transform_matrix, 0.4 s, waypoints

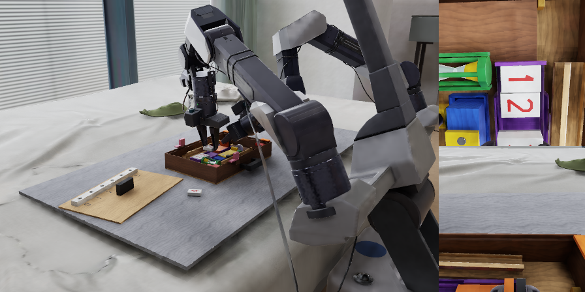R 381 -26 63, 79 -4 -61, -5 -100 0, 16. L 388 51 69, -1 -13 -99, 100 -5 0, 29. Camera -256 941 436, 54 -78 -32, -82 -57 0
right matrix: 0.605 -0.053 0.794 0.381 -0.031 -0.999 -0.043 -0.026 0.795 0.001 -0.606 0.063; gripper: 0.016
left matrix: 0.051 0.999 -0.009 0.388 0.990 -0.052 -0.132 0.051 -0.133 -0.002 -0.991 0.069; gripper: 0.029

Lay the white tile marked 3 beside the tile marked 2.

right matrix: 0.604 -0.054 0.795 0.381 -0.033 -0.999 -0.043 -0.026 0.796 0.000 -0.605 0.063; gripper: 0.000
left matrix: 0.052 0.999 -0.005 0.390 0.990 -0.052 -0.134 0.053 -0.134 0.002 -0.991 0.060; gripper: 0.000
